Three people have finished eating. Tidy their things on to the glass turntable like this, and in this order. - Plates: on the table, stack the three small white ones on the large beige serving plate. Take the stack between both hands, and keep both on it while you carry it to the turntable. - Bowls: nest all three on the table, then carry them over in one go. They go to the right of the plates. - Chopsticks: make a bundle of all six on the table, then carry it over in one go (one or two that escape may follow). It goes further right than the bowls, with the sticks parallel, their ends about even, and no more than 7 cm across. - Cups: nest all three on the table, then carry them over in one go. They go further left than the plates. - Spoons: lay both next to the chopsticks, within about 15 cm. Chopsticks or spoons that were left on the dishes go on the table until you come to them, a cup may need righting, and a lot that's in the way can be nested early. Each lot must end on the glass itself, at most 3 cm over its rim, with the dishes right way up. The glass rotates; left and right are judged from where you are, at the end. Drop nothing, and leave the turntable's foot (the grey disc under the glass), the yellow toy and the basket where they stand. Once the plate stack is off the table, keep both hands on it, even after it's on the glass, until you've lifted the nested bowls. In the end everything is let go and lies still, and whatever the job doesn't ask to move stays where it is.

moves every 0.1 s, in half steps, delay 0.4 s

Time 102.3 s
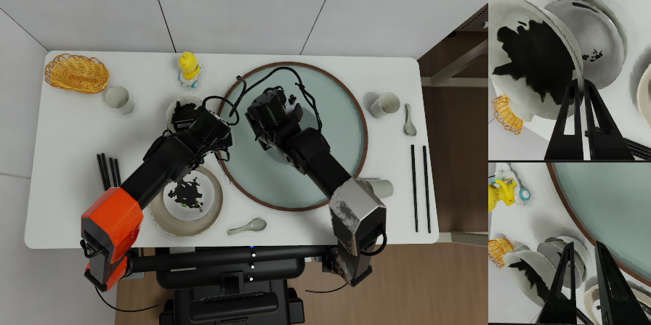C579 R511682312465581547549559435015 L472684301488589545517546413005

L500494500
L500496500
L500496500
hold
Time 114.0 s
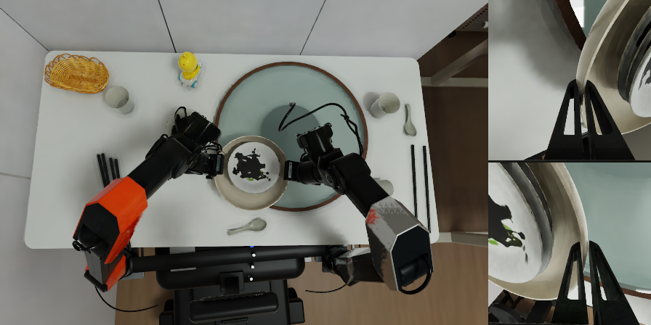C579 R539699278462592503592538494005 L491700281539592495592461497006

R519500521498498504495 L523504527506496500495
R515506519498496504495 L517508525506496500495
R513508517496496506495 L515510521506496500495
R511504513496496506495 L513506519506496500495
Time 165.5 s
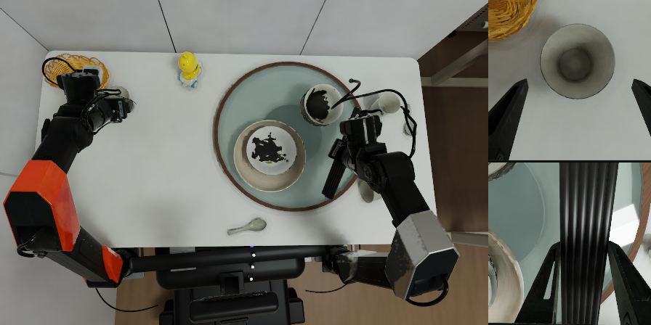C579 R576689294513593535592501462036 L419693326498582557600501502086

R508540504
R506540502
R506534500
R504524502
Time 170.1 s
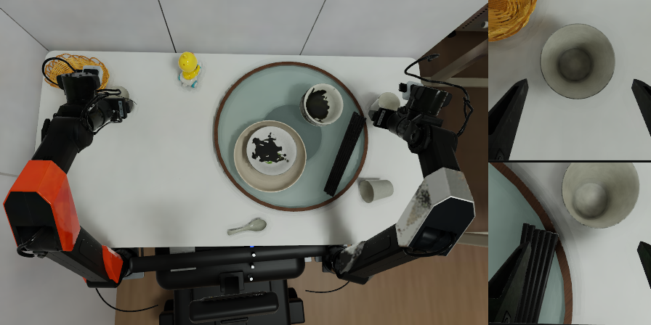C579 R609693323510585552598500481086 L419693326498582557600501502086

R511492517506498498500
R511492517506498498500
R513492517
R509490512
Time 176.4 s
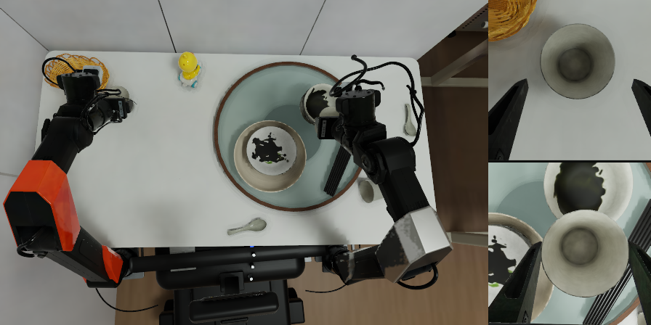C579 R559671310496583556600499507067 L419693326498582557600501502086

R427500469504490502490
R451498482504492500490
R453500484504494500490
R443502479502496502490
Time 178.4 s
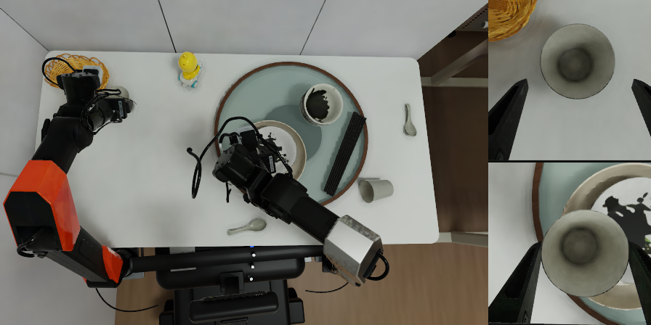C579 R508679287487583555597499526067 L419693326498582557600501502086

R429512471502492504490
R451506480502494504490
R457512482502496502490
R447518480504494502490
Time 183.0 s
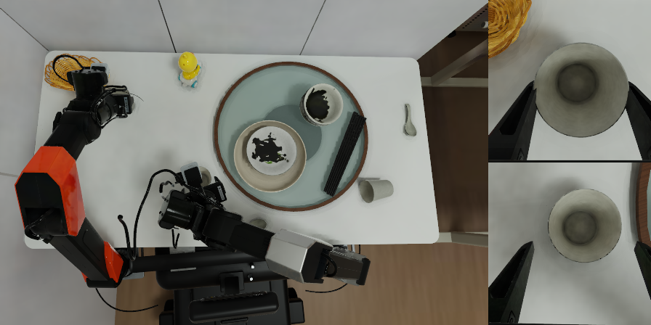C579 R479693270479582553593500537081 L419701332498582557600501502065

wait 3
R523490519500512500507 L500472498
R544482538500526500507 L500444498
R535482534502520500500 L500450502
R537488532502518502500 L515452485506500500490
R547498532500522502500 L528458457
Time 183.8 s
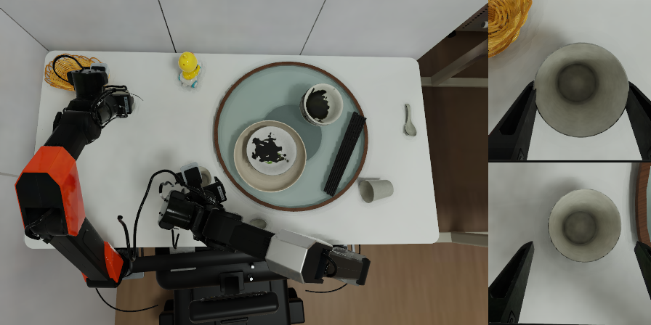C579 R480692270480582553593500536082 L419701332498582557600501503065

R560500541500524500500 L539452444
R539500528500516498500 L526464463
R539502522500516500500 L526472461
R547504522500520500500 L532480447
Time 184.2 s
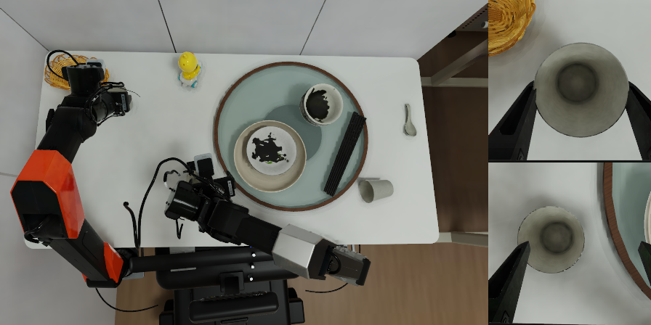C579 R487690276487582556598500522087 L421694330498583556600500503065

R561502529500524498500 L541476436
R543500524500516500500 L530474455
R545502518498516500500 L528476455
R555504519498522500500 L532480445
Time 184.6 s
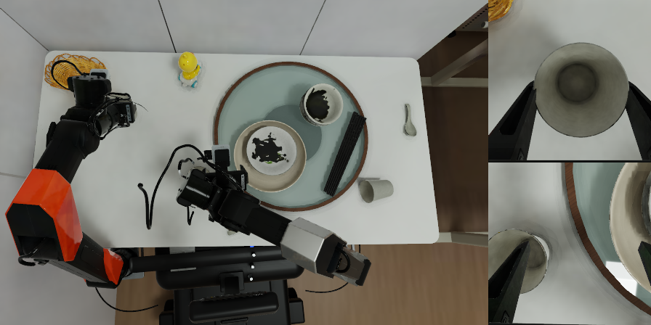C579 R496690281495582558600500509087 L426690320498583555600500503065

R563504523500526500500 L541478434
R545504518500518500500 L530480453
R546504512500516498500 L530480453
R555504513500520500500 L532482445
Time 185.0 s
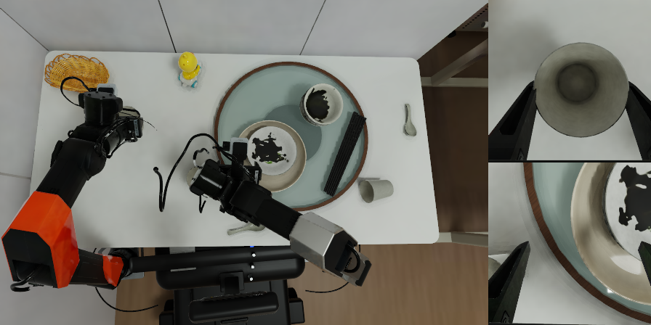C579 R507690286504582557600500493087 L433687309498583555600500503065

R565504515500524500500 L541480436
R548502512500518500500 L528482453
R546504508500518500500 L530482453
R558504507500522500500 L534482445
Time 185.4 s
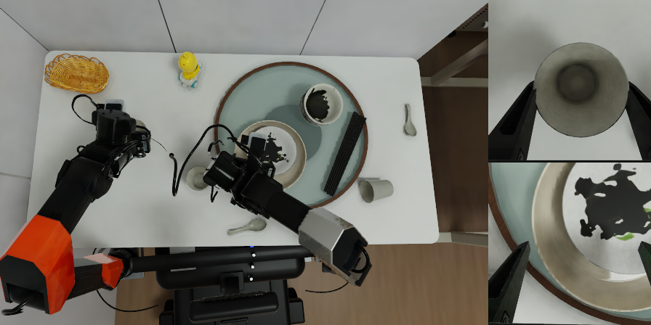C579 R515691288511582557598500481087 L439684301498583556600500504065

R568504507500524500500 L541482434
R548502506500516500500 L528484453
R546504504498516500500 L528486453
R556504503500522500500 L532486445
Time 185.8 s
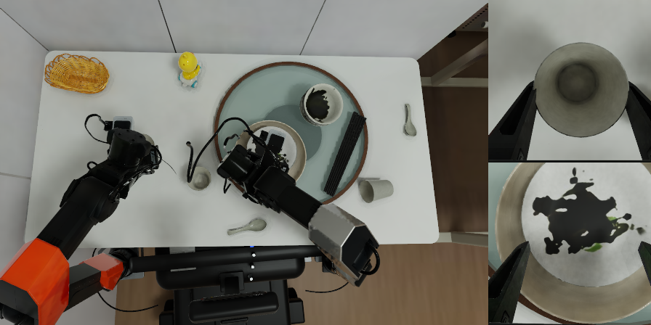C579 R525692290519582555595500468087 L445682291497583556600500504065

R568504501500526500500 L543484436
R548502498500516500500 L530486455
R552504494498518498500 L530494459
R568504493500526500500 L530504453
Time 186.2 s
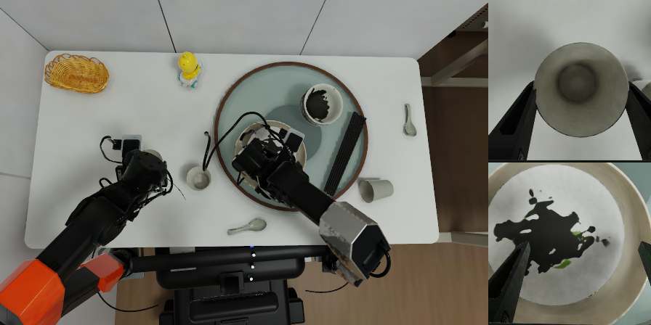C579 R535692292525582552589501455087 L451680280497583556600500504065

R570504493500526500500 L532510449
R573504487500526500500 L515506471
R573504483498528500500 L504500490
R569504483498526498500
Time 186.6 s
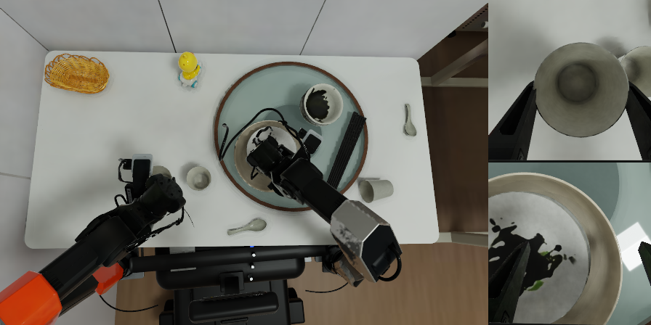C579 R546693291533582548582501442087 L458679271497582557600500504065

R569504479498526498500
R573506473498528500500 L498496500
R567504475500526500500 L498496500
R565504471500526500500
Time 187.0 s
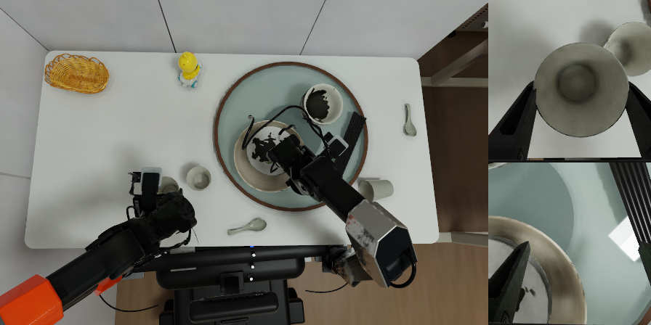C579 R559693289541582541570501428087 L461680265498583556600501502065

R568504465500528500500
R564504467498526500500
R560506465498526500500
R558508463500526500500
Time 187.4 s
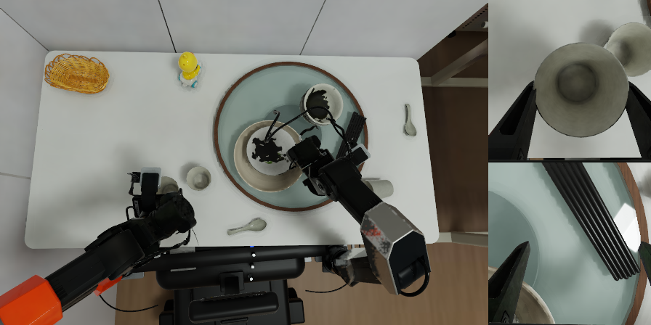C579 R572694285547582533555501417087 L461680265499582557600500502065

R552506464498522500500
R537504474498516500500
R529506479500514500500
R525510481500512500500
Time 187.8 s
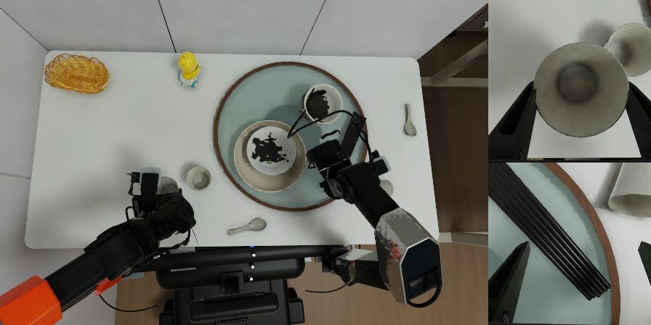C579 R584695278553582523539501408087 L461680265499582557600500502065

R523510483500510500500
R519508487500508500500
R515506489500508500500
R514506491500508500500
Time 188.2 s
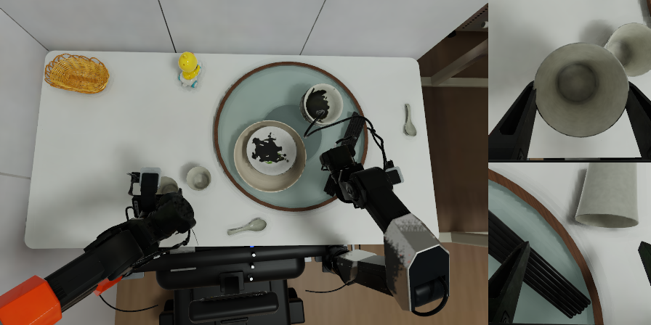C579 R591696273555582517529500404087 L461680265499582557600500502065

R514506491500506500500
R514506491500506500500
R510504490
R506502494
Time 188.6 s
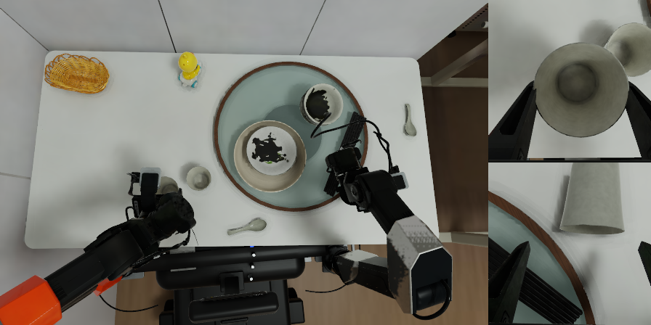C579 R594697271556582513523500403087 L461680265499582557600500502065

hold
hold
hold
L523500513
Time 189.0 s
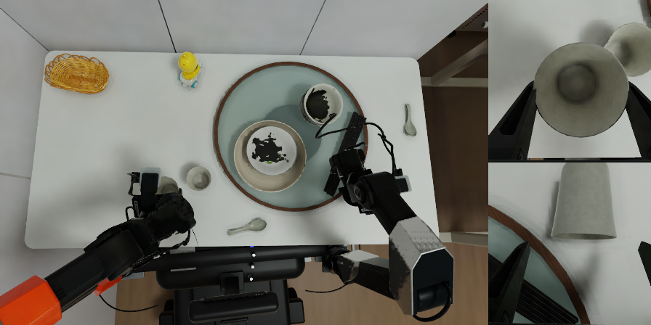C579 R596698270556582512520500402087 L461680265499582557600500502065

L547500526
L562502535
L568506537
L568508537
L566510535
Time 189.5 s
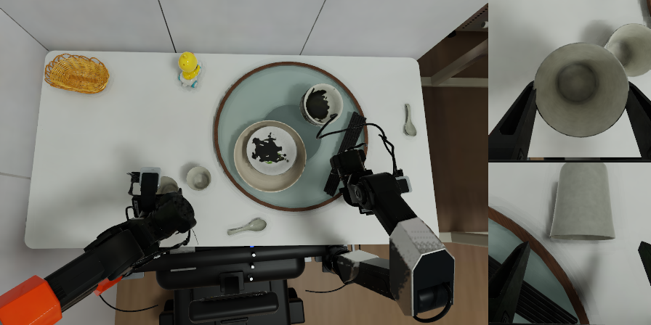C579 R597698269556582512520500402087 L462679266498582557600500502065

L543534524
L522552511
L504544502
L502536498
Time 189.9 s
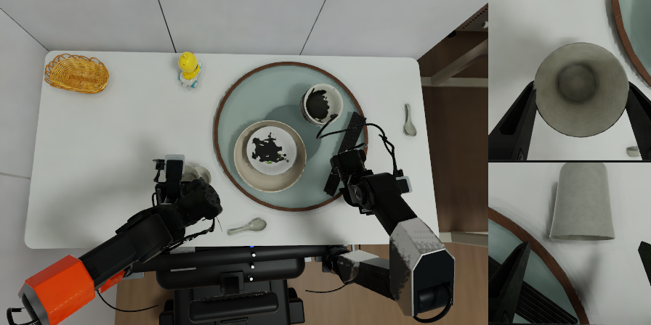C579 R597698269556582512520500402087 L474679273499582557600499502065

L504532500
L502532500
L500528500
L502522500
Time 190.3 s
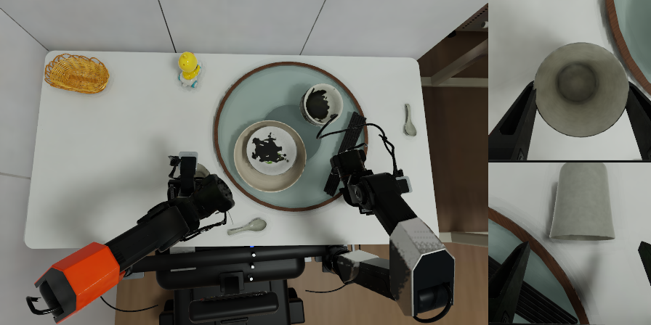C579 R597698269556582512520500402087 L478686275498582557600501502065

L502520500
L502518500
L502518498
L502518498
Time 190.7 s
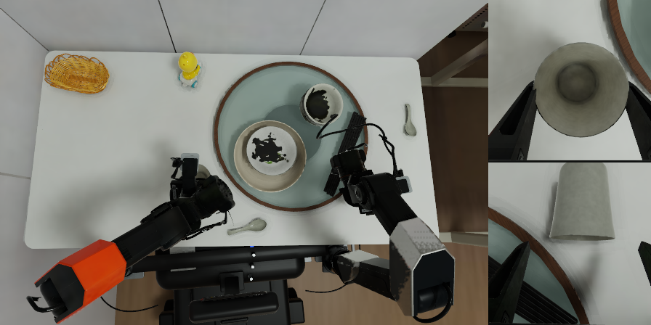C579 R597698269556582512520500402087 L478691275498582557600501502065

L502514500
L502510500
L502506500
L502504500
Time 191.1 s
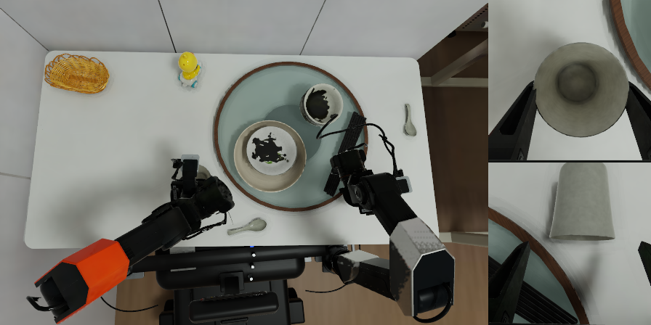C579 R597698269556582512520500402087 L478693275499582557600500502065

L502504500
L502504500
L502504500
hold
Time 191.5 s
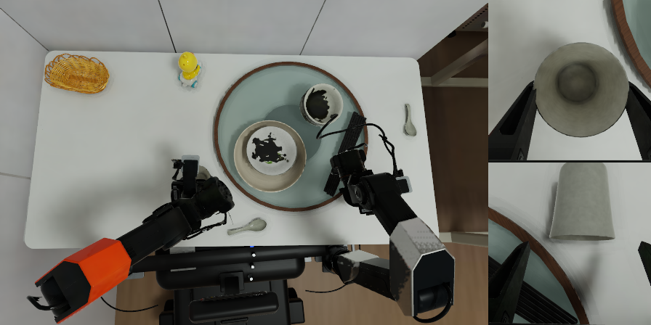C579 R597698269556582512520500402087 L478694275498582557600500502065

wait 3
L500500500500500500517
L500500500500500500517
L500500500500500500514
hold
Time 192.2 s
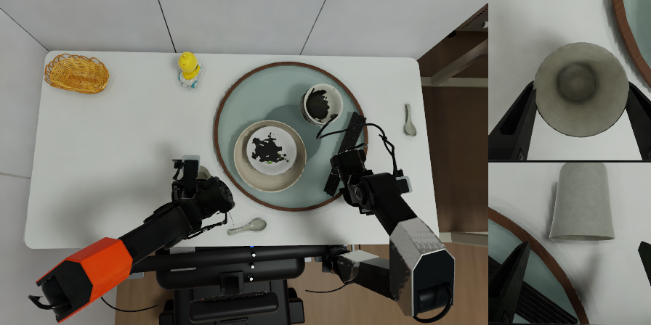C579 R597698269556582512520500402087 L478695275498582557600500502065

hold
hold
hold
R510518502500502500500 L500490494
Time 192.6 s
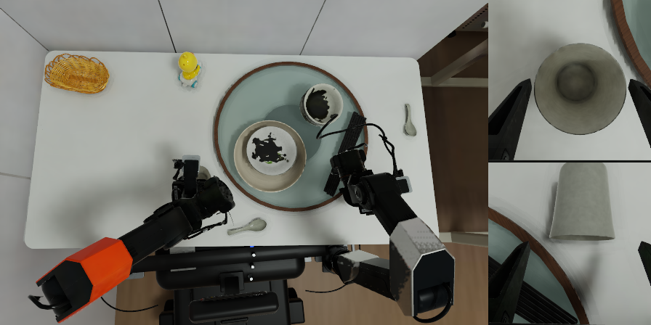C579 R597698269556582512520500402087 L478695275498582557600500502081

R518534503 L501482488
R516528499 L500484490
R514524497498504500500 L502480490
R514522501 L501478488
R514522501 L503474488
R508514500 L500482492
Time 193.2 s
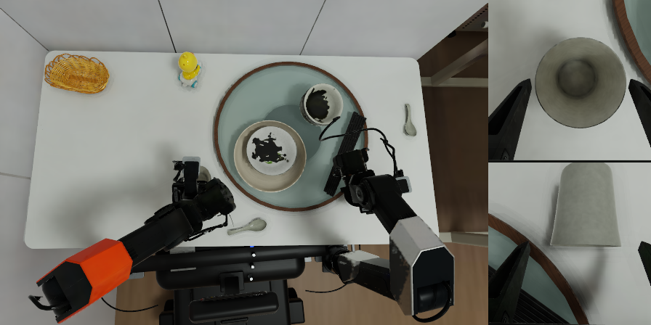C579 R599701270556582512519502402087 L478694274498583556600501503081

R506512500 L502486494
R506514500 L500486494
R508514500 L500484494
R510514500 L500484494
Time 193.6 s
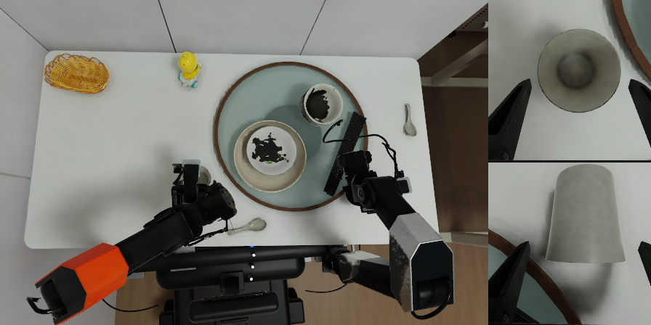C579 R601705270556582511518502402087 L479691272497583556600501503081

R510514500 L500486494
R506512498 L500488496
R502506498498500500460 L500492500
R500502500500500500460 L500494500
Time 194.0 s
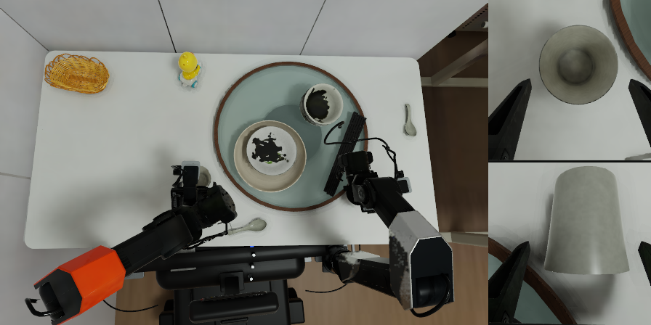C579 R602707271556582512518502402087 L479690271497583556600501503081

R500502500500500500460 L500494500
R500502500500500500460 L500494500
R500502500500500500460 L500494500
R500502500498500500460
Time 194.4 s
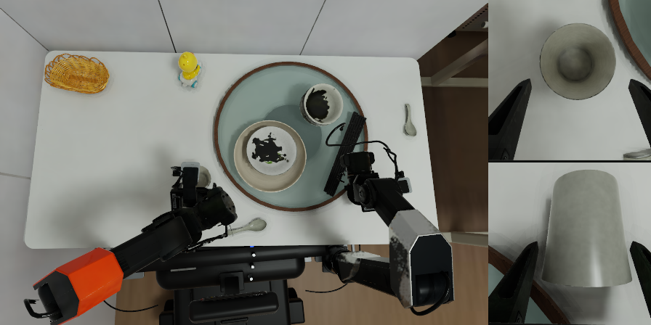C579 R603708271556582511518501402069 L479689270498583556600501502081

hold
hold
hold
hold
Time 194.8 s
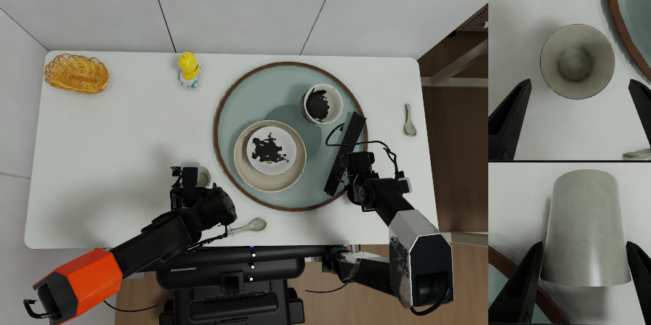C579 R604708271557582512518502402065 L479688270498582557600501502081

hold
R498476500 L474486505500490500500
R498452498 L448472508500480500500
R500454504 L454472510502482500500
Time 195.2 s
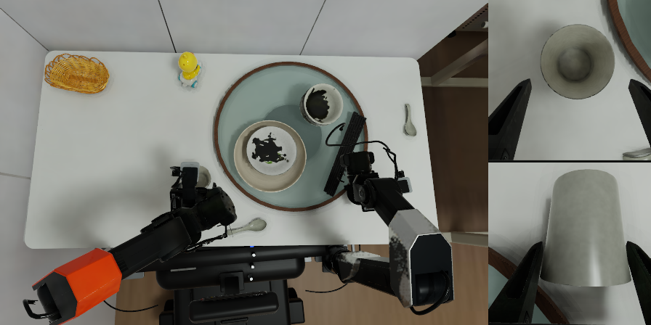C579 R604708271557581511518501402065 L479688270498582557600501502081

R482458505506498510490 L450478510502482498500
R462460500501498518490 L435486511500478500500
R452452502501500520490 L421486512500474500500
R468464505501498512490 L446492506500482500500
R462472504501498514490 L446492506500482500500
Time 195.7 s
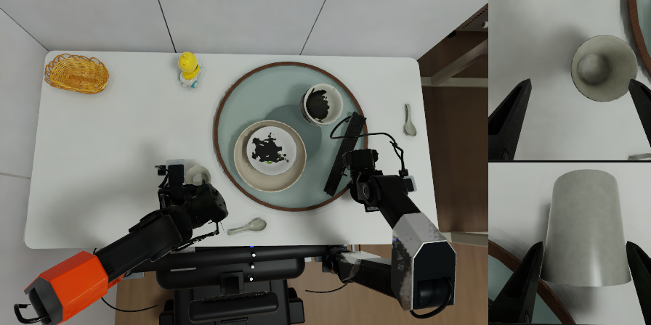C579 R603703270555583509518498402065 L471684271492582557599501512081

R446476498499500520490 L434490507498478500500
R438472499499498522490 L421488510498474500500
R460478502499496514490 L446492508500482500500
R456478502499498516490 L452500506500484500500
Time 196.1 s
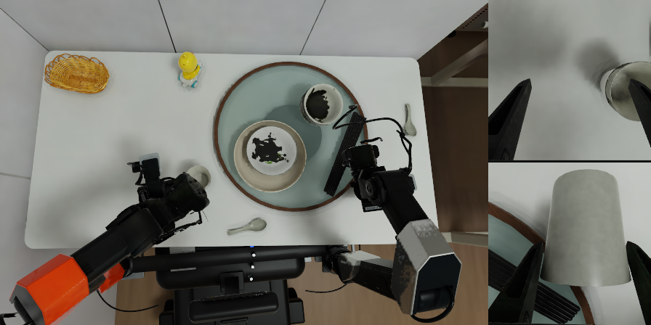C579 R595697270545589507518499402065 L460681273485582556596500526081

R438476497497500522490 L448508504498480502500
R434474499499496522490 L444510505498478502500
R434476499499496522490 L468508505500488500500
R430476497497498524490 L486504501
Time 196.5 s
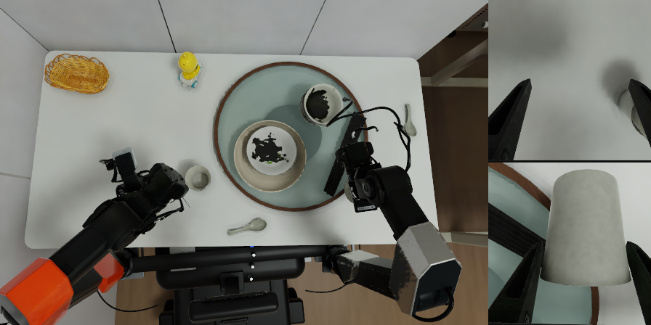C579 R585693269532595506518500402065 L448679275477582553592500540081

R432476499499498524490 L496502500
R432476499499498524490
R430476497497498526490
R434478497497498524490
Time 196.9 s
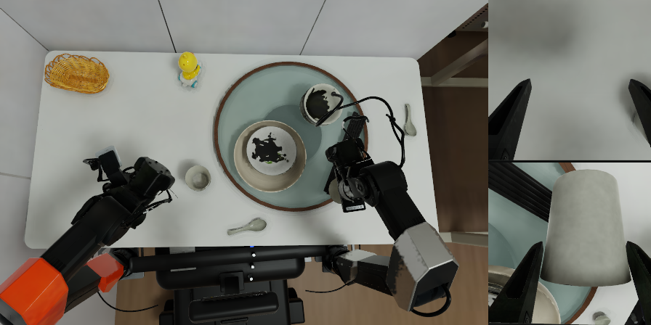C579 R572689268516599502518500402065 L440680275471582549587501549081

R434478497499498522490
R428476495499498524490
R432478495499496524490
R432478495497496524490
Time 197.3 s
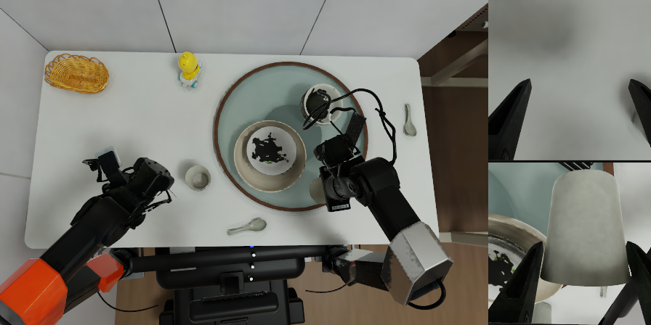C579 R558685268498600499518500402065 L440680275472582550587501549081

R428478497497498526490
R432478497499498524490
R432478497499498526490
R426478495499498528490
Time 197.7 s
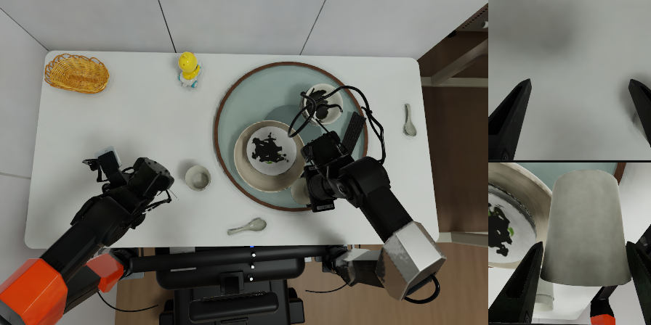C579 R545682266482598496519499402065 L440680275471582550587501549081

R432480497499498524490
R430480495499498524490
R426480495499498528490
R430480495499498526490
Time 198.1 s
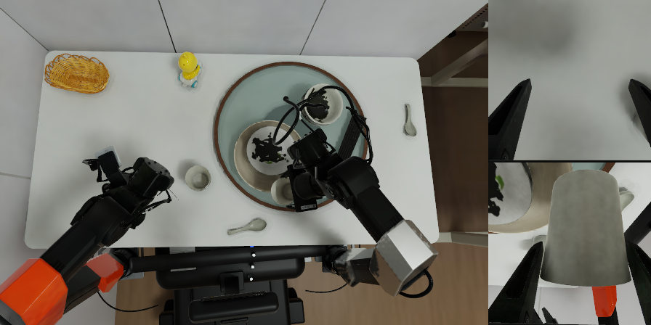C579 R531679266465593492519499402065 L440680275471582550587501549081

R434482493497498524490
R436486493497498524490
R444488493499498520490
R456492494499498516490
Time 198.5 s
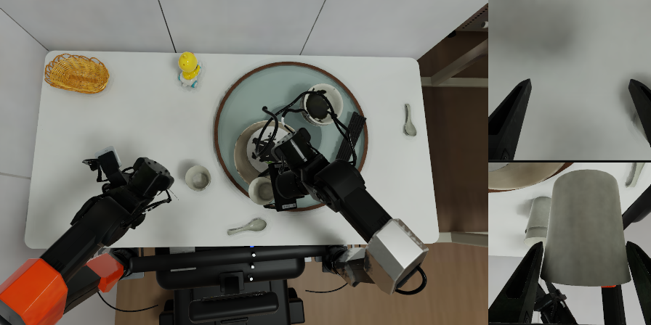C579 R516675265448585490519500402065 L440680275471582550587501549081

R464496494499498514490
R472500495499498512490
R478500493500498510490
R482500495500500508490
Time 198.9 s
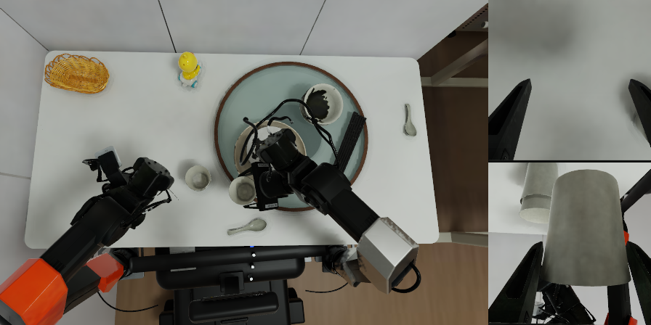C579 R505673265437576488519500402065 L440680275471582550587501549081

R482498495500500508490
R484498495500498508490
R484498495502498508490
R484498495502500508490
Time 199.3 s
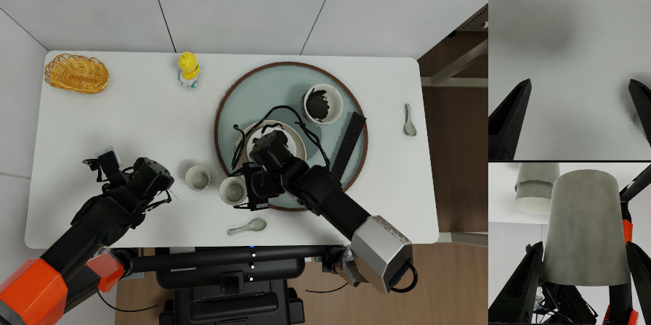C579 R499674264432572487519500402065 L440680275471582550587501549081

R490496494
R496494496
R498492498
R498492498
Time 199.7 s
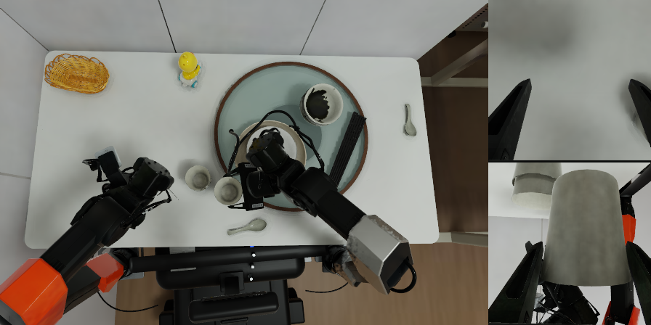C579 R496675264428569486519501402065 L440680275471582550587501549081

R498492496
R498492496
R500492498
R500494498
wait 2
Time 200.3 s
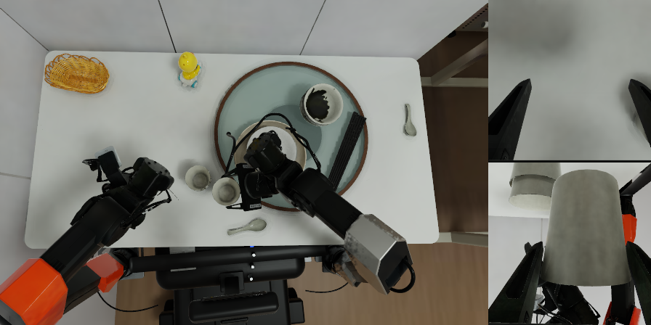C579 R495676264428568486519500402065 L440680275471582550587501549081

hold
hold
R477500511
R453500522
